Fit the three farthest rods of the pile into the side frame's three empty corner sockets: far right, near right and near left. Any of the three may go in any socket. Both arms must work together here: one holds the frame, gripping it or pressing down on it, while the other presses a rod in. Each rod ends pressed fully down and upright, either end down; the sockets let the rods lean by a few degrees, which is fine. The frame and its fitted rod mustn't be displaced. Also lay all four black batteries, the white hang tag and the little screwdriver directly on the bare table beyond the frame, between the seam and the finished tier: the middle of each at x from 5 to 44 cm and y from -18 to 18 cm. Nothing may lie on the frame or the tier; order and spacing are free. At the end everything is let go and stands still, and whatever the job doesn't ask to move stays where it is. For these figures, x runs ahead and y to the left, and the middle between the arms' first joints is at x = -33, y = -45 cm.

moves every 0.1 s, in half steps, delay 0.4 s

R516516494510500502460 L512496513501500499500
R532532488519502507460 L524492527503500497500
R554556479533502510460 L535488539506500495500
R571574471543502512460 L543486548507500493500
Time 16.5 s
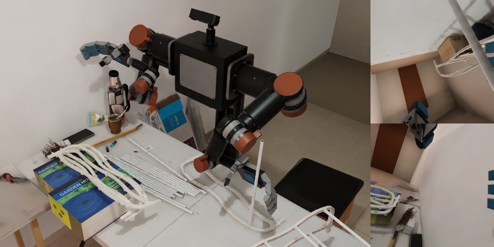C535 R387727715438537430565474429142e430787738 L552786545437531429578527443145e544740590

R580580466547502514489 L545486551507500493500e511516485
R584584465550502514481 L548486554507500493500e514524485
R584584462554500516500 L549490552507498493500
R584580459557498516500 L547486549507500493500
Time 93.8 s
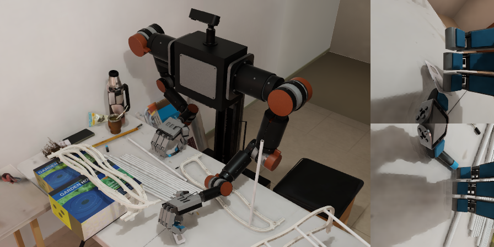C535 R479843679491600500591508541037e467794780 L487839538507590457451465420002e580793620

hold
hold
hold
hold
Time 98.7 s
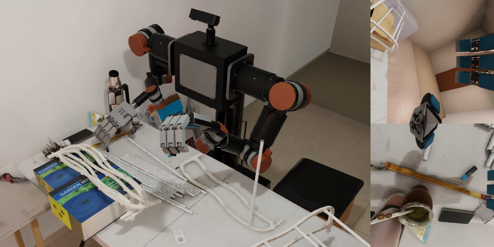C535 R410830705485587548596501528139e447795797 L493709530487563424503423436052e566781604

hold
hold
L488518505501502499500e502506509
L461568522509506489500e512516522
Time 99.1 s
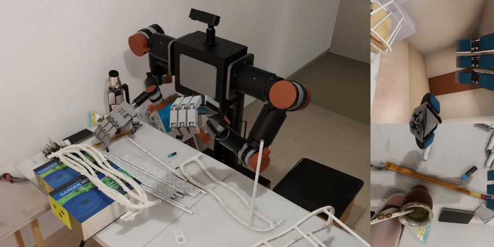C535 R410830705485587548596501528139e447795797 L495706530486562423505423437052e565780603

L429636547516510475500e526530535
L409692584520518469500e540540550
L408738622525522462500e552544564
L421766667528526459500e561544574
L448774712526530458500e570538582
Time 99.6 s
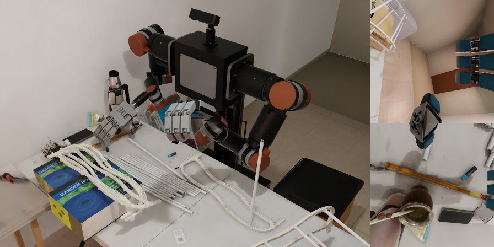C535 R410830705485587548596501528139e447795797 L483728539488570430491429431052e570784609

L481652629514518477500e540520548
L497640647514518480500e543514548
L514708753522532470500e566516577
L518620658512522481500e544510549
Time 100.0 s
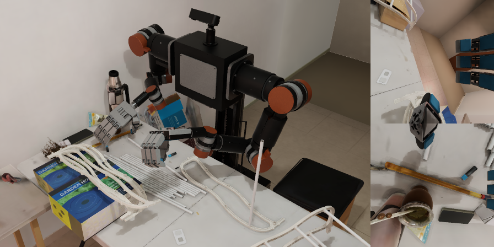C535 R410830705485587548596501528139e447795797 L469780574498584445460449424052e582792623

L532598659511520485500e541504546
L558630757519532483500e563500567
L577608764518536484500e564496566
L578568725516532491500e554492554
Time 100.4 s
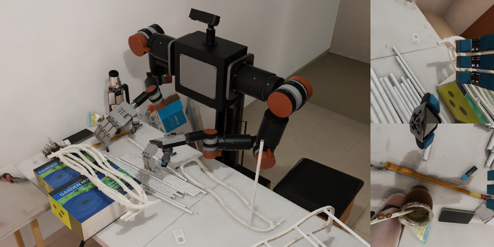C535 R410830705485587548596501528139e447795797 L470808607503589454442464427053e592795635

L566538667513522494500e539492540
L540518593507512496500e521494524
L514504533e508498509
L503500506
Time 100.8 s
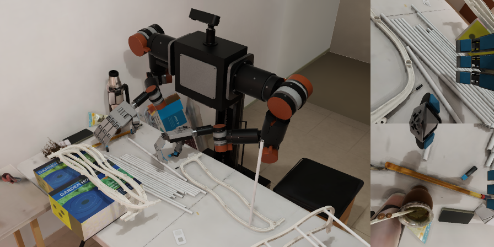C535 R410830705485587548596501528139e447795797 L487831665502594467421481441053e603794646

hold
hold
hold
R500516500 L486512502
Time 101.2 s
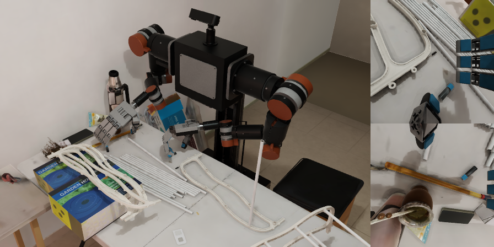C535 R410830705485587548596501528139e447795797 L490832673502595469419483444053e605793649

R500530500 L470524505
R499534501 L466528504
R499534501 L469532504499498501500
R499524501 L482528500
R499518501 L494522500
R500512500 L499516499
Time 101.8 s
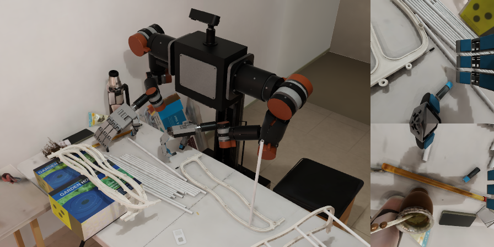C535 R411835705485587548596501528140e446794798 L485837675502595469419484444053e600793648

R500506500 L499510499
R504500504504498499500 L500504500
R507494510506496497500e517498504
R512492513506496495500e521496508
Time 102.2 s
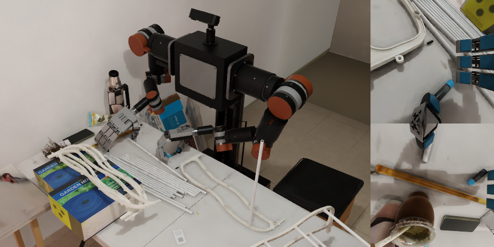C535 R411840705485587548596501528140e446794799 L483843675502595469420483443053e594792647

R515492516507496493500
R516490515506496495500
R517490517507496493500
R515492516507496493500
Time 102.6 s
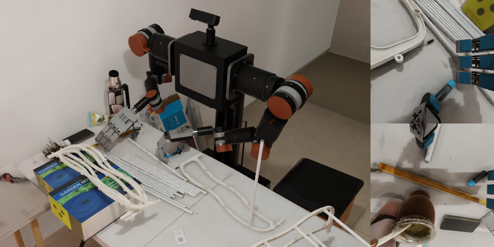C535 R412839707485585551595498530140e447794799 L483843675502595469420483443053e594792647

R513492518504494496500
R506494519503490497500
R499498520501488499500e497486532
R496500522500488500500e496484538
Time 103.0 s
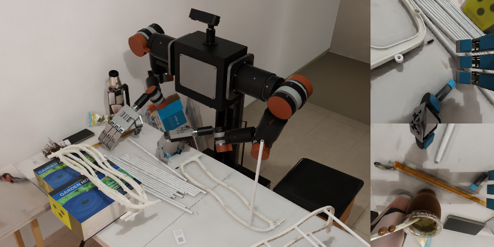C535 R415836711487582556594492534140e449793802 L483843675502595469420483443053e594792647

R497502524500488500500 Le504498510
R498502518501490501500 Le505498512
R498502515501492501500
R497494503500500500500
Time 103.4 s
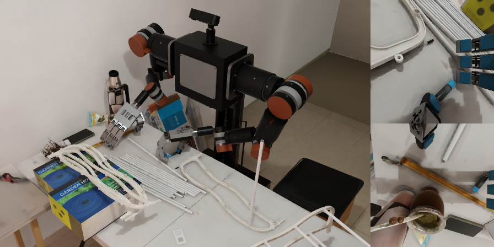C535 R416836715483582555591491541140e448791807 L483843675502595469420483443053e594792647

R496488490500506500500
R505478479499516499500
R511468477500526500500
R516466473499528499500
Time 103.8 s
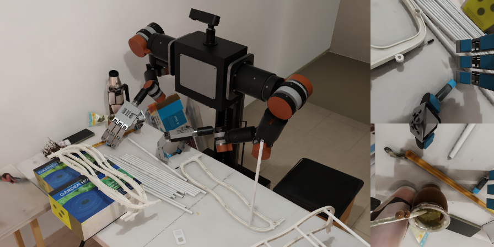C535 R415836718480581555589491545141e447789810 L483843675502595469420483443054e595792648

R517468474499526499500
R509482484499514499500
R505496493e495504491
Re490502501
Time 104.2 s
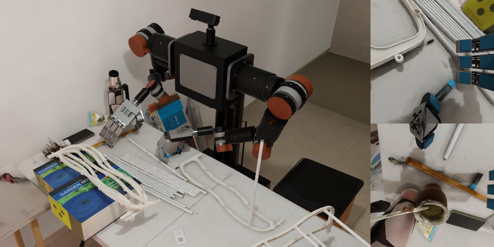C535 R417830714490581558595491529141e453793801 L483843675502595469420483443054e595792648

hold
hold
hold
hold
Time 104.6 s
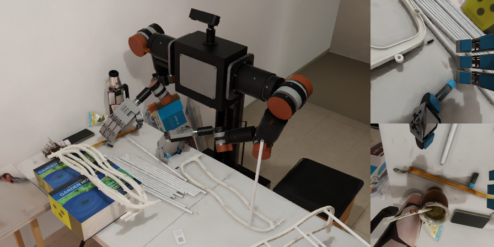C535 R418827712494581558597490523141e457795794 L483843675502595469420483443054e595792648

hold
R502500493493504493500 L500500500500500500481
R504500486487510485500 L500500500500500500481
R507498481479516476500
R510498475475520469500
R508498476475520469500
R507498475473520470500
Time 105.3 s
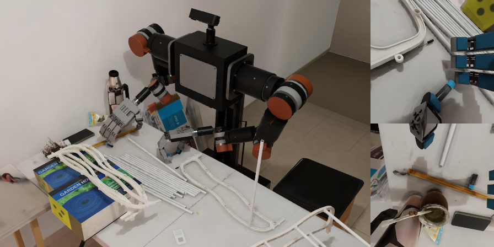C535 R418827710501584554597486520141e458795793 L483843675502595469420483443036e595792648

R505500482480516478500
R505498488485512484500e494500505
R503500495493506490500e488502505
hold
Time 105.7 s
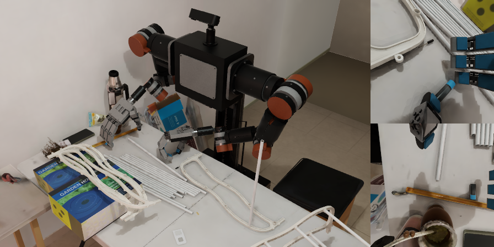C535 R421827704530590532593465510141e459795793 L483843675502595469420483443037e595792648

hold
hold
hold
R501516501500496500500 L500484497
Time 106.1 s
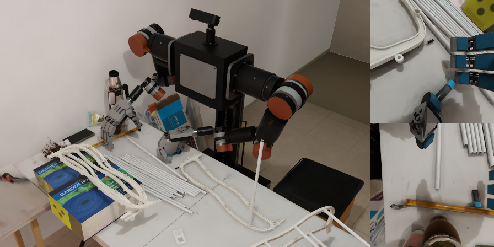C535 R421827703539589525591458508141e458794794 L483843675502595469420483443037e596792648

R500530503500494500500 L500466497
R500530506 L509470465501494499500
R500524503 L519480432501488499500
R499516501 L525488408500484497500
R499508501 L529490391500482497500
R504502499500506500500 L532490388501482499500
